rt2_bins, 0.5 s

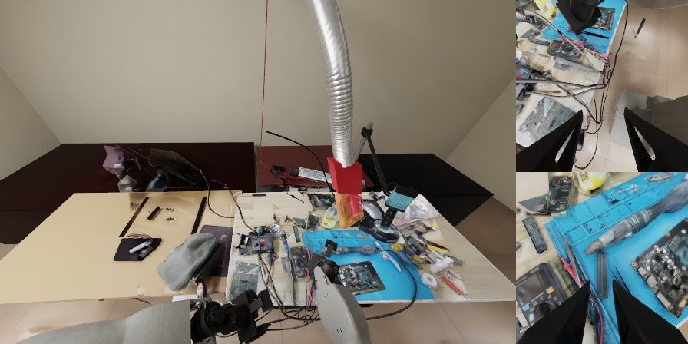R 483 -226 42, 51 -30 -81, -52 -86 -1, 34. L 302 38 123, 22 -66 -72, -95 -31 -1, 63. Base. Camera 152 63 814, 78 -2 -63, -2 -100 1

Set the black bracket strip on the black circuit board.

0 128 126 114 125 130 130 159 128 128 128 128 128 128 72 128 128 128
